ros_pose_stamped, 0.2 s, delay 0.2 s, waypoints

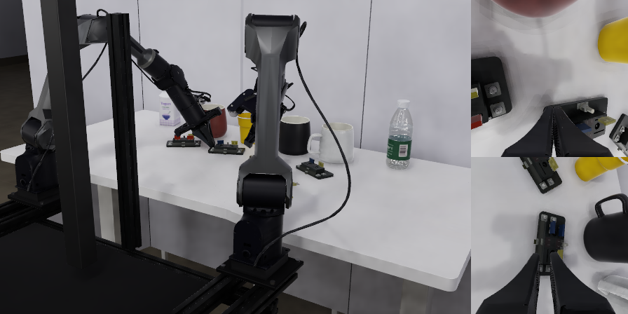R 379 -72 73, 51 39 -77, 86 -21 47, 10. L 433 129 19, 34 -37 -86, 38 -78 49, 0. Camera -826 -796 500, 79 53 -32, 56 -83 0
right_pose: {position: {x: 0.3790, y: -0.0724, z: 0.0730}, orientation: {x: 0.699, y: 0.628, z: 0.341, w: 0.029}}
right_gripper: {position: 0.0098}
left_pose: {position: {x: 0.4331, y: 0.1289, z: 0.0195}, orientation: {x: 0.936, y: 0.235, z: 0.126, w: 0.230}}
left_gripper: {position: 0.0000}

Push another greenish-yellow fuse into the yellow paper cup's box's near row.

right_pose: {position: {x: 0.3382, y: -0.1379, z: 0.0630}, orientation: {x: 0.485, y: 0.856, z: 0.110, w: 0.142}}
right_gripper: {position: 0.0244}
left_pose: {position: {x: 0.4347, y: 0.1286, z: 0.0222}, orientation: {x: 0.933, y: 0.238, z: 0.132, w: 0.234}}
